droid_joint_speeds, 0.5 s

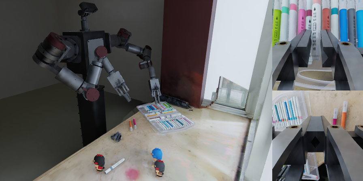R joints 138 -106 -116 -110 -6 130 105, 314 -108 215, 51 11 -86, -75 -44 -50, 0. L joints 37 39 2 -106 -38 40 -40, 423 276 51, 31 -36 -88, -77 -64 -1, 13. Camera 744 -1148 687, -32 88 -34, 94 34 0

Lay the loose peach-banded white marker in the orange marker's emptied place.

[0.00, 0.00, 0.00, 0.00, 0.00, 0.00, 0.00, 1.00, 0.05, 0.04, 0.01, 0.08, 0.05, -0.06, -0.01, 1.00]
